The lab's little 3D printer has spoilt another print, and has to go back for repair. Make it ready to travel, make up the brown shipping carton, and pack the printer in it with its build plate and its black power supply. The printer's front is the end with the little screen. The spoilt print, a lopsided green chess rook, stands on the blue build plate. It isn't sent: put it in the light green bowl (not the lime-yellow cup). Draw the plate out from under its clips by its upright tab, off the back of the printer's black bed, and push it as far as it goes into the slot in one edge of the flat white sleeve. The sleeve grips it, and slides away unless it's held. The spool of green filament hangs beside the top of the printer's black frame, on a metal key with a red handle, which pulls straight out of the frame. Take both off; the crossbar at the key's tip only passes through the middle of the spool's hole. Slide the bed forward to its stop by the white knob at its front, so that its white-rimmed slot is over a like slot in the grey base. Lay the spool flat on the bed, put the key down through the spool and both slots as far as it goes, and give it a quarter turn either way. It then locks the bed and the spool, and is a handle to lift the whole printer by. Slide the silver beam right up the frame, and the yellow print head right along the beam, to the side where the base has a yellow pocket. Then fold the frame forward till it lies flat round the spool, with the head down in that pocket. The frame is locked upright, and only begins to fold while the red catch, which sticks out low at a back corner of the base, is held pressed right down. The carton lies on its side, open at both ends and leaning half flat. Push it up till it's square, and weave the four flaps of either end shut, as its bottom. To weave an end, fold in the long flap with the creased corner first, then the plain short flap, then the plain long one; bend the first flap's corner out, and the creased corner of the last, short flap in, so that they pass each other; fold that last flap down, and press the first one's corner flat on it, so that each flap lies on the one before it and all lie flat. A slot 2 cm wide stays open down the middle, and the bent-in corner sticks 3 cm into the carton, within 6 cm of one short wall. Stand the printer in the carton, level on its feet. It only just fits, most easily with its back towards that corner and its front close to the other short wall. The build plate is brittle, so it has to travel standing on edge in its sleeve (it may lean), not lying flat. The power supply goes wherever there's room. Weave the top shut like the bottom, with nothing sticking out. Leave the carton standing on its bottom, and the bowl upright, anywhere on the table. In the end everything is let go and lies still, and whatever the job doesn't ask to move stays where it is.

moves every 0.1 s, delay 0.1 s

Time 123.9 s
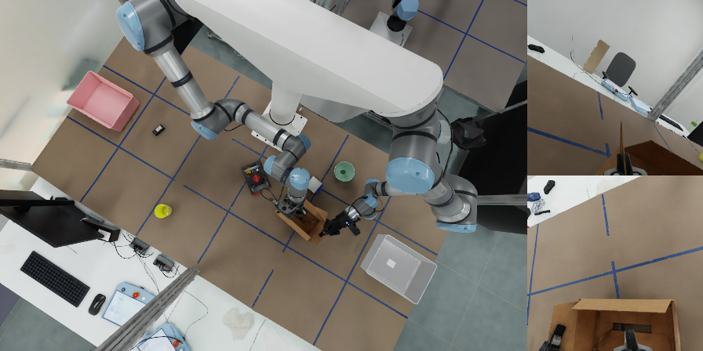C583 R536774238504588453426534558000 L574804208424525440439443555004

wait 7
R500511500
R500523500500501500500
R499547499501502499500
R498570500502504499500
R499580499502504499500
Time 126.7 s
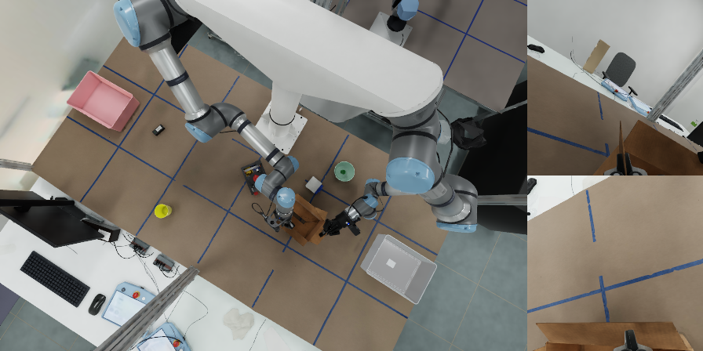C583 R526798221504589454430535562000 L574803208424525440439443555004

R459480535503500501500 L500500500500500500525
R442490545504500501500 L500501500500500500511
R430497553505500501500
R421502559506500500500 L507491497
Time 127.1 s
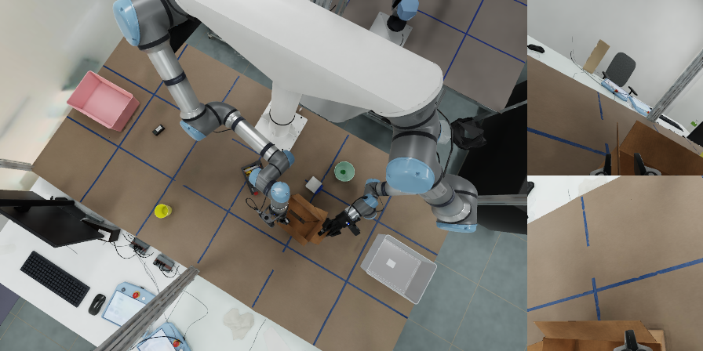C583 R519791227503590456430534563000 L574803208424525440439443555029

R416504563506500500500 L513481494
R413505565507500500500 L519464491
R412506566507499501500 L523450489
R411507566507499501500 L515446494502499499500
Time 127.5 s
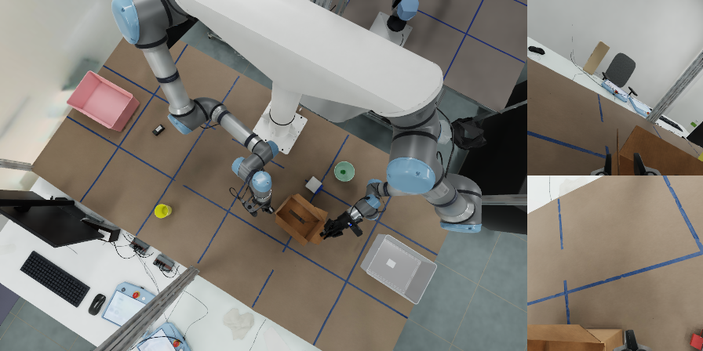C583 R498791243503592460429530564000 L576800207424525440439443555028

R411508566507499501500 L506447500503499498500
R412509566506500501514 L493454509506497497500
R412510566506500501508 L482462517508496495500
R412511566506500500514 L465468531513493492500
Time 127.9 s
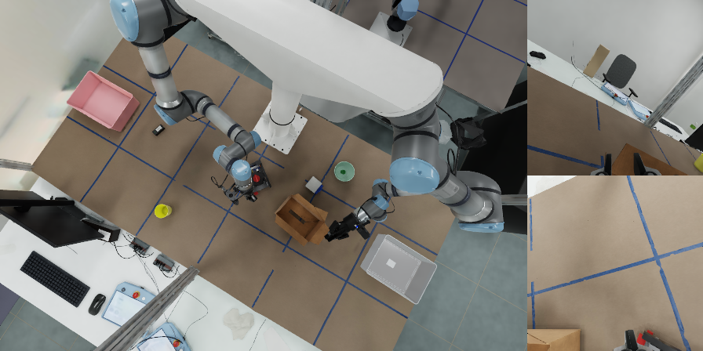C583 R476793258503594465429526565000 L578787207425527440437442553028

R413511566506500500514 L451471544518491488500
R413512566507500500507 L440475554522488486500
R413513566507500501512 L433477561524487484500
R413514566507500501513 L429483566526486483500
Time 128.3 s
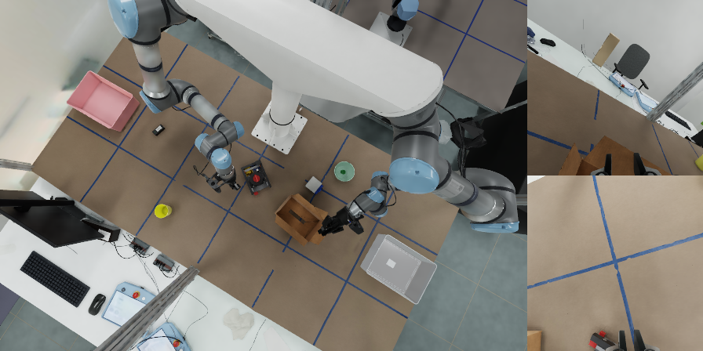C583 R455796273502595470429523566014 L567781216431541440430442541028

R413514565506500501512 L428488568527486482500
R413515565506500500513 L426494570528485482500
R414515565506500500512 L426499570528485482500
R414516565506500500512 L427505569528485482500
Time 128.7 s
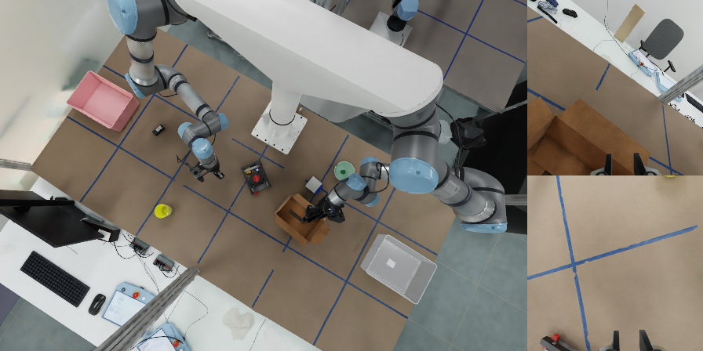C583 R434799288502597475429519567026 L548779232446564445418446519028

R414516565506500500512 L428509569527485482500
R415517565506500500512 L428515569527485482505
R415518565506500500512 L427519570527485482505
R415519565506500500513 L427525569527485482506
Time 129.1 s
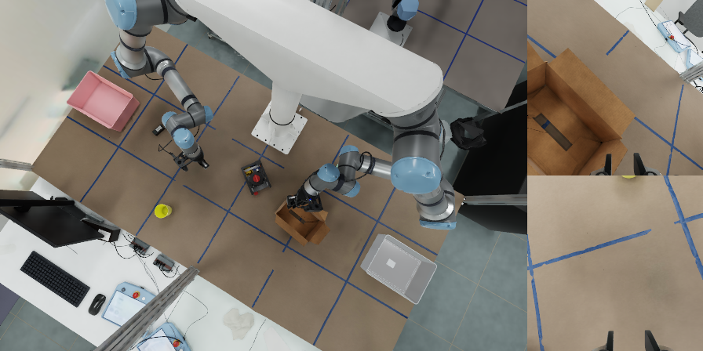C583 R416803301502598479429516568037 L532781246460580455410456500028

R415519565507500501512 L428530568526486482506
R415520565507500501512 L429535566525486483500
R415521565507499501511 L431539564525486483500
R415522565506499500505 L433543562524487484500
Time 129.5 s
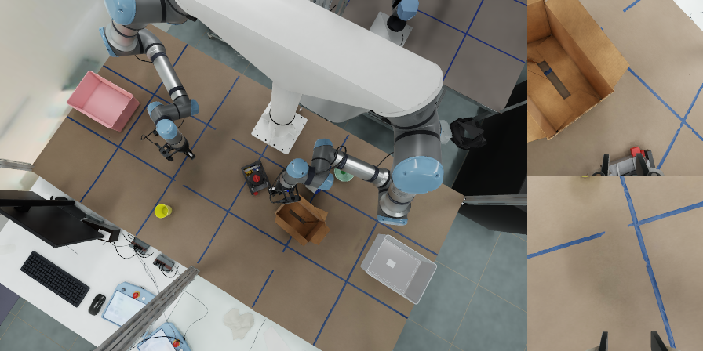C583 R393808318501599485428511569050 L512789264479594473406473479034

R414524565506500500505 L435546559523487485500
R414525565506500500500 L444541551520489487500
R415526566506500500500 L452536543517491489500
R415527566506500500500 L465527532512493492500
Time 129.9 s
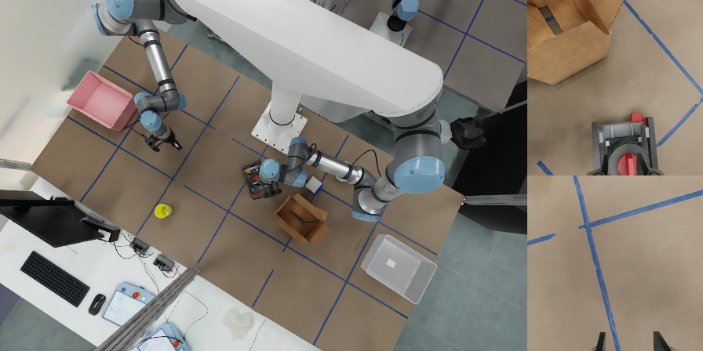C583 R372813332501599490428508569055 L497800278493599491407490466034

R415528566507500500500 L474519523509495494500
R417528564506500500500 L484512514506497496500
R418528563506500501500 L490506508503498498500
R429524556505500501500 L495503504
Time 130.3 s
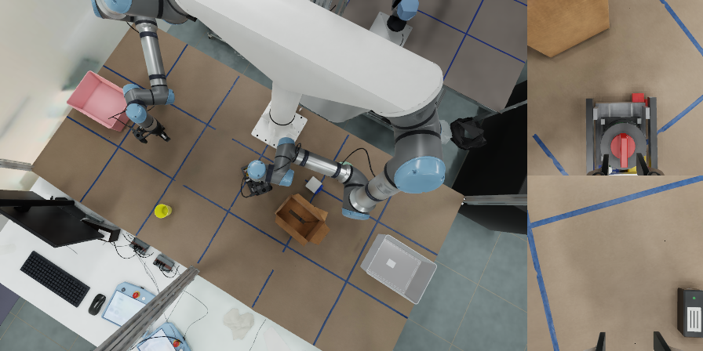C583 R354819345501600494428504569055 L490805284499600499408499461034

R439521549505500500500 L497501502
R454516537504500500500
R466512528503500500500
R478508519
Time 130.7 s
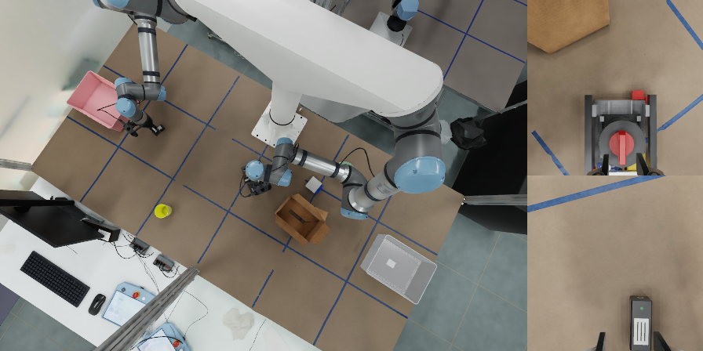C583 R337824358500600499428501569055 L489806285500600500408500460034

R487505512
R493503508
R496502505
R498501504
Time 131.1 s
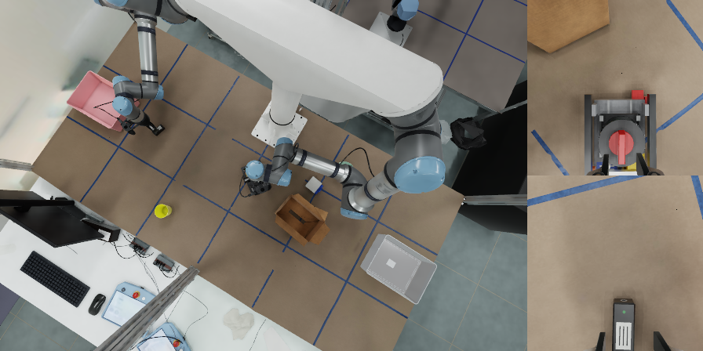C583 R333826361500600500428500569055 L488806285500600500408500460034

R499501502
hold
hold
hold
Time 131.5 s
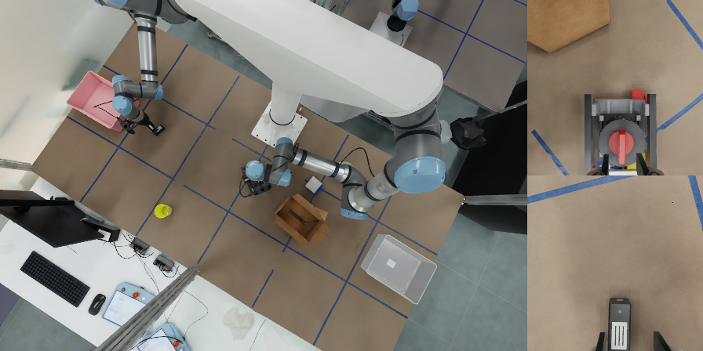C583 R332826362500600500428500569055 L488806286500600500408500460034

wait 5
R505506497500501500500 L499512501500499500500
R509513496500502500500 L498525502500498500500
R509519496 L498536502
R508524497 L498543502500497499500
R505525498 L499539501
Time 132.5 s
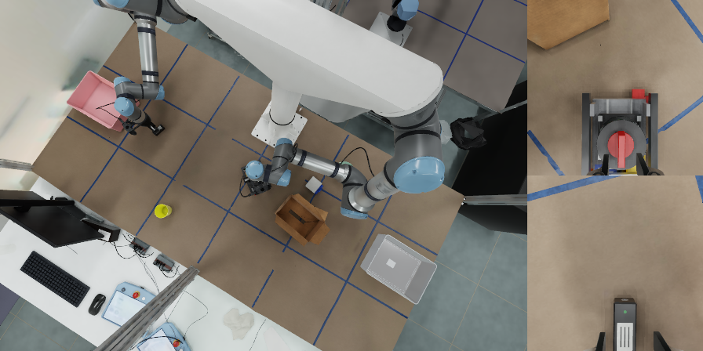C583 R334828361500600500429500570055 L488811286500600500409500459034

R503525499 L499533501
R501522500 L500523500
R500519500 L500514500
R500513501 L501508500500500500466
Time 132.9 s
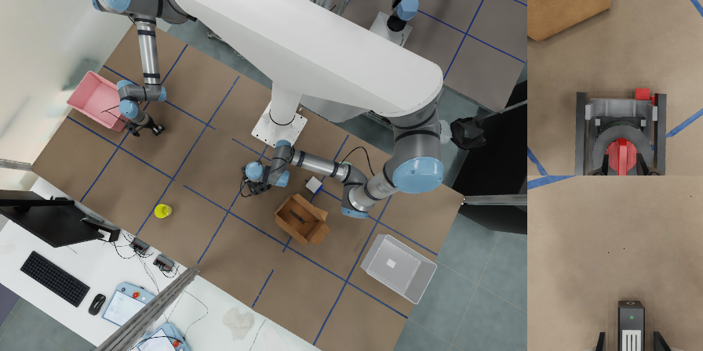C583 R335834360500600500429500570055 L487818286500600500409500458034

R499508501 L501504500500500500466
R499505501500501500462 L501503500500500500466
R499503501500501500462 L501502500
R499502500500501500462 L501502500500500500481
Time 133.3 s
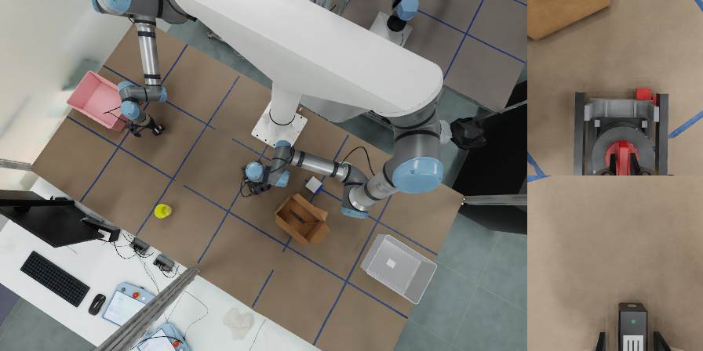C583 R335837360500600500429500571055 L487820286500600500409500458015

L501502500500500500490
R499501500500500500477 L501502500500507500490
R499500501500500500487 L501502499500514499490
R499499501500500500487 L501502499500529499490
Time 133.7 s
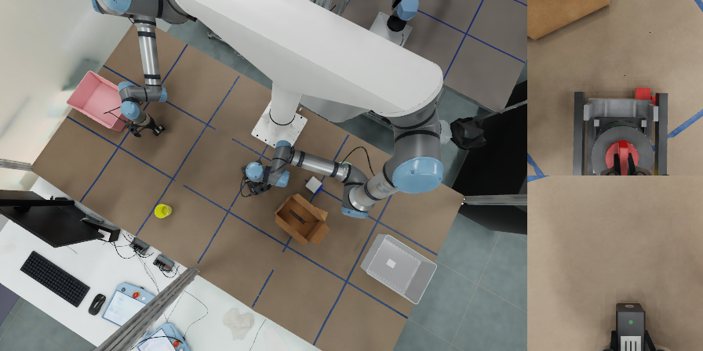C583 R335837360500600500430500571031 L487820286499600500409499460011

R499499501500500500487 L502501499500541499490
L502501499500551499490
L502501499500557499490
L502501499500560499490
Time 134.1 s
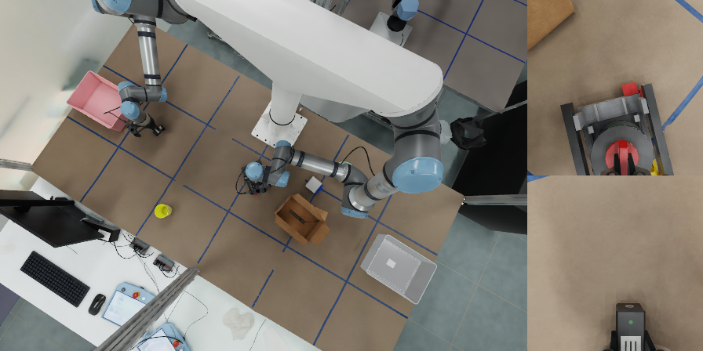C583 R335837360500600500430500571031 L487820286500600500401500489011

L502501499500561499490
L502501499500562500490
L502500500500562500490
L501500500500562500490
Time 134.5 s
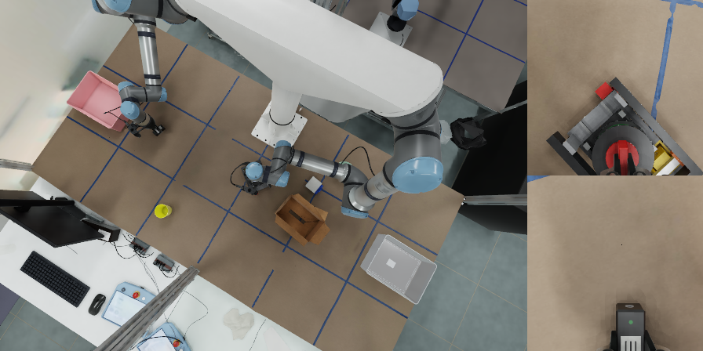C583 R335837361500600500430500571031 L487820286500600500408500539011

L502500500500561500490
L502500500500553499490
L501500500500545499490
L501500500500534499490
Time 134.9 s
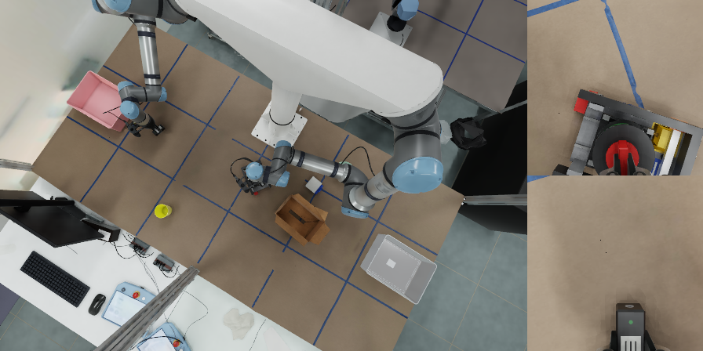C583 R335837361500600500430500571031 L487820286500600500437500578011

L501500500500525499490
L501500500500515500490
L501500500500509500490
L501500500500504500490
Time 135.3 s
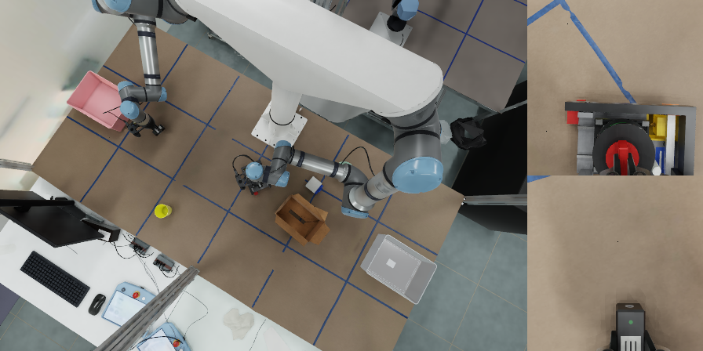C583 R335836361500600500430500571031 L488820286500600500456500590011

hold
hold
hold
R500488500 L501490500
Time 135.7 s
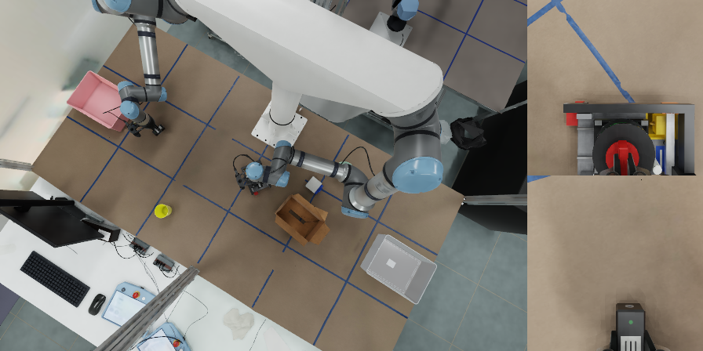C583 R335836361500600500430500571031 L488820286500600500459500591011

R500476500 L501481500
R503461498 L499463501
R506450497500502500490 L496448502
R517450490500505500490 L492431504500499500490
R527454484500507500490 L490418506
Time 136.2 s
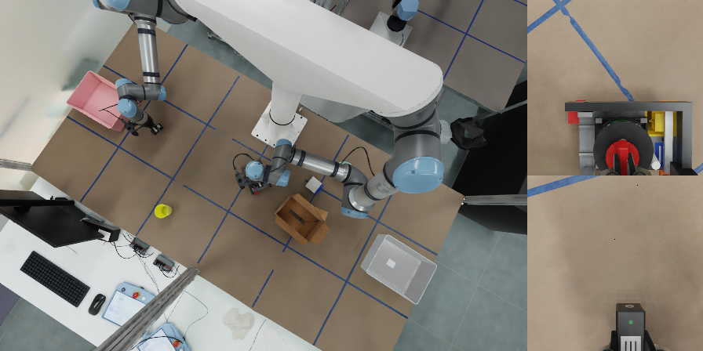C583 R335830360500600500430500571031 L488815286501600500460500591011

R545462473500512500490 L489410507500498501490
R559468464500516500490 L489405508
R572473455500519500490 L491406507500497501490
R580476450500521500490 L493408505500497501490
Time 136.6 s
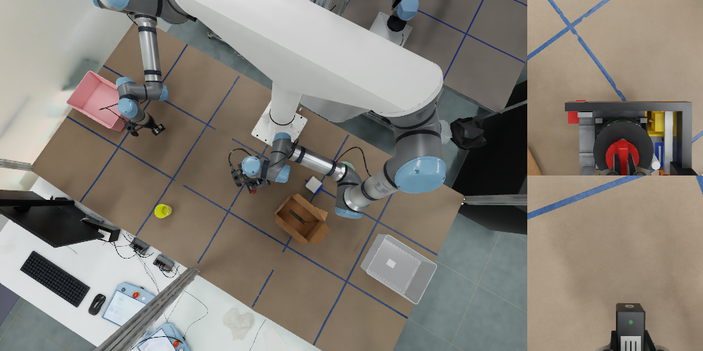C583 R345819355500600500437500577031 L486794288501600500458500591011

R585478448500522500490 L502421497500496501490
R587478447500523500490 L510432490500495501490
R588479446500523500490 L525451477500493501490
R589479446500523500490 L537466467500492500490
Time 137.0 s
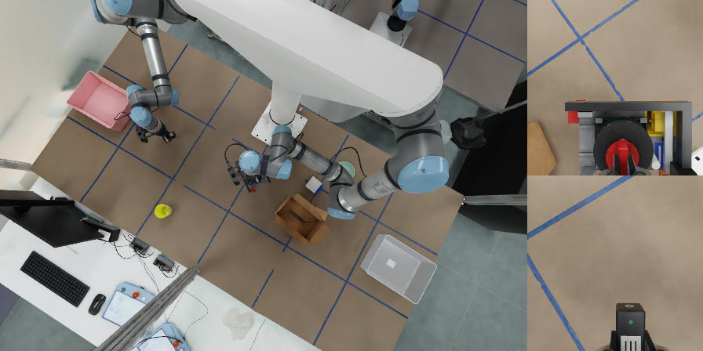C583 R365814342500600500452500588031 L486775288501600500455500589011

R589479446500523500490 L548480457500490500490
R589479446500523500490 L556490449500489500490
R589478446500524500490 L560496445500489500490
R589478446500524500490 L563499443500489501490
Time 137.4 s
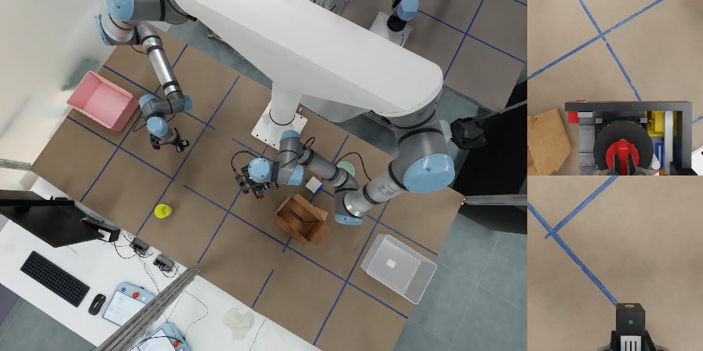C583 R383809331500600500467500595031 L494769280501600500450500586011

R589478446500524500490 L564500442500489501490
R589478446500523500490 L564500442500488501490
R589478446500523500490 L565500441500488501490
R588479446500523500490 L565500441500488501490
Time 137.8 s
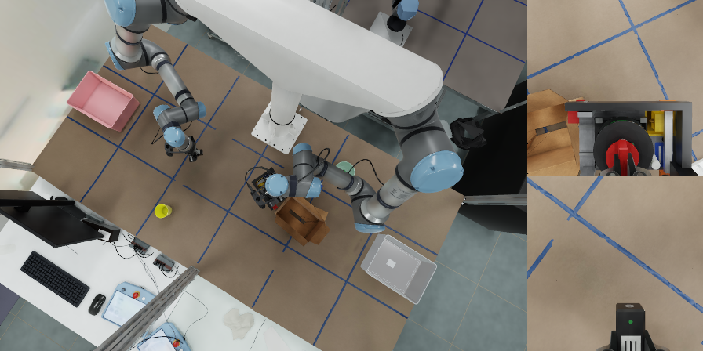C583 R407803317500600500489500599031 L512770265501600500441500581011

R588480446500523500490 L565500441500488500490
R588480446500523500490 L565500442500488500490
R589480446500523500490 L565501442500489500490
R589480446500524500490 L564501442500489501490
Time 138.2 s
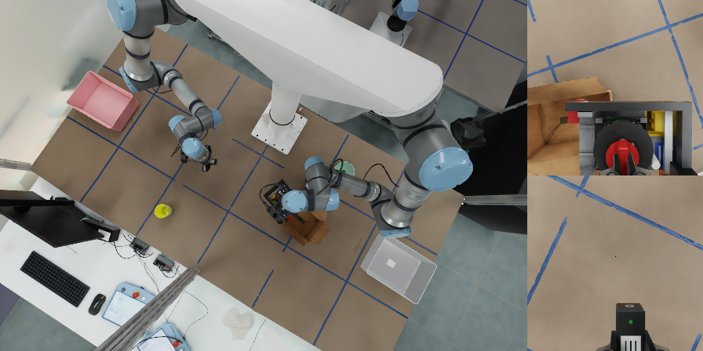C583 R429799304500600500509500600031 L528771251501600500433500574011

R589479446500524500490 L558501448500490501490
R589479446500524500490 L552500454500491501490
R589479446500523500490 L540499465500493501490
R589479446500523500490 L529499473500495501490
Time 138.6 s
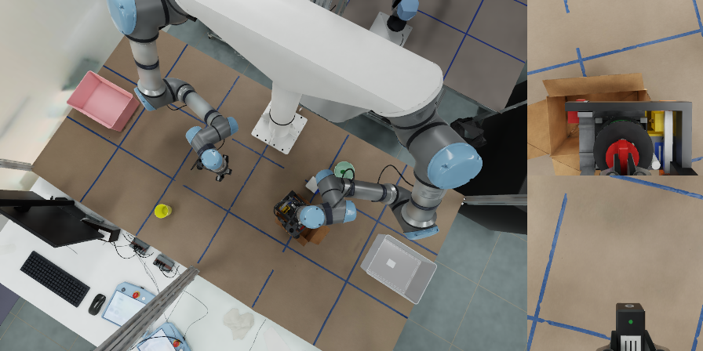C583 R450794291500600500528500596031 L542771238501600500427500568011

R589479446500523500490 L518498483500497501490
R589479446500523501490 L510498490
R587479447500523501490 L505498494
R585479448500522500490 L502498497
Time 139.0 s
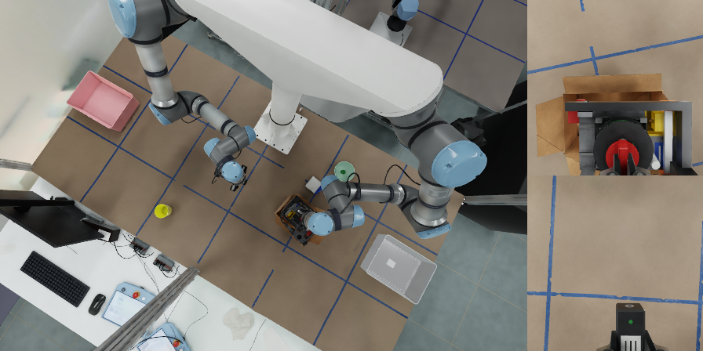C583 R469789280500600500544500590031 L548771234500600500425500566011

R574482456500519500490 L501498498
R563485462500517500490
R548488472500512500490
R535492479500509500490
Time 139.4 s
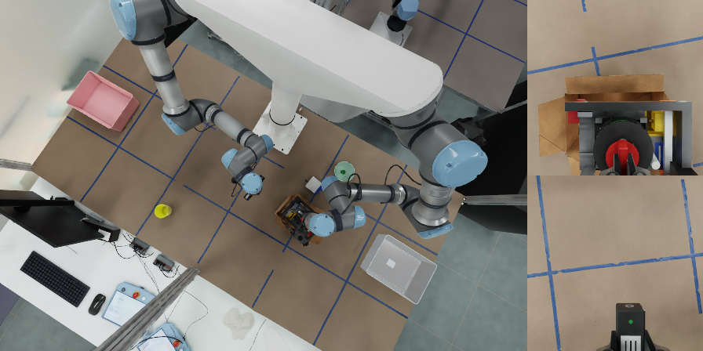C583 R489785267500600500560500580031 L549771233500600500424500565011

R522495487500506500490
R514497492500503500490
R508498496
R505499498
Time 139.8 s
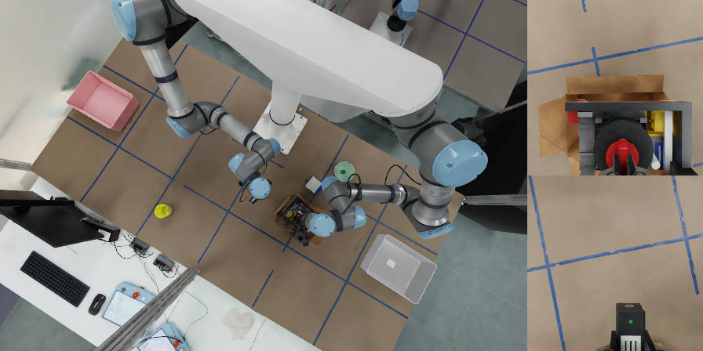C583 R496783264500600500565500576031 L549771233500600500424500565011

R503500499
R502500499
hold
hold
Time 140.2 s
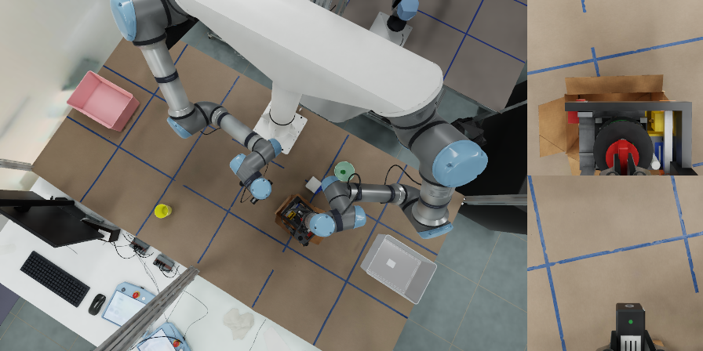C583 R496783263500600500565500576031 L549771233500600500424500566011

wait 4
L500508499500499500490
L500516498500498500490
L500527497
L501535497
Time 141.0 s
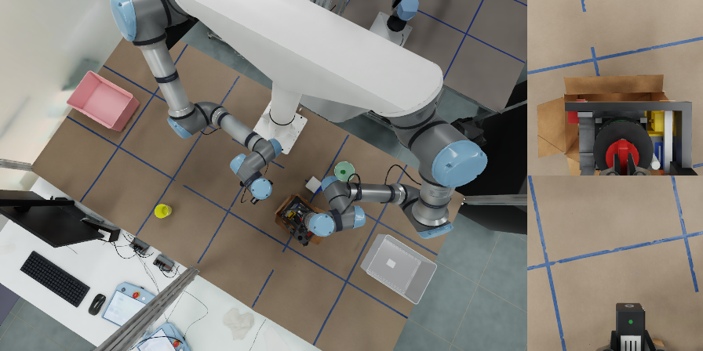C583 R497783263500600500565500576031 L548772233500600500424500565011

L501543498
L501549498
L501553499
L501556499
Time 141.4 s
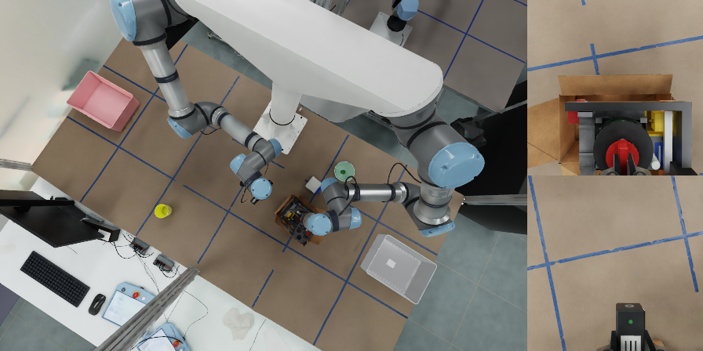C583 R497783263500600500565500576031 L548782232500600500423500564011

L501559499
L501561500
L498558502
L495554505
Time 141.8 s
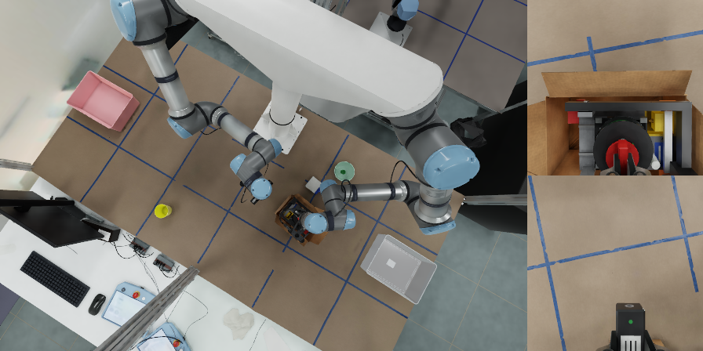C583 R497783263500600500565500576031 L548796232500600500423500564011

L495551505
L495548504
L496543503
L497537501
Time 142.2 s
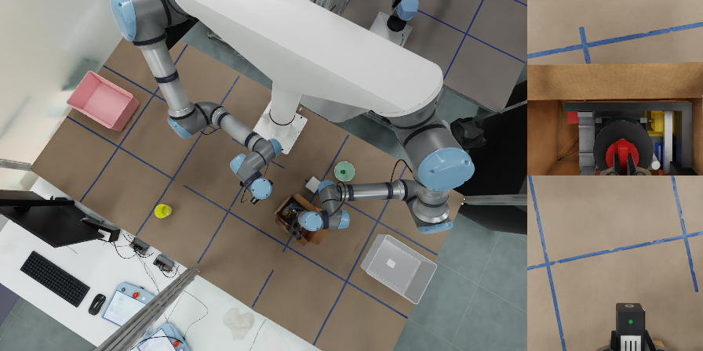C583 R497783263500600500565500576031 L547808233500600500423500564011

L498530501
L499524500
L500516500
L500510500
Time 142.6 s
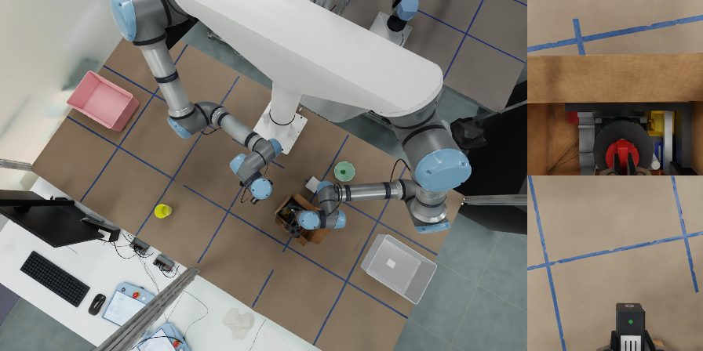C583 R497783263500600500565500576031 L547815233500600500423500564011

L500506500
L500503499
L501502499
hold
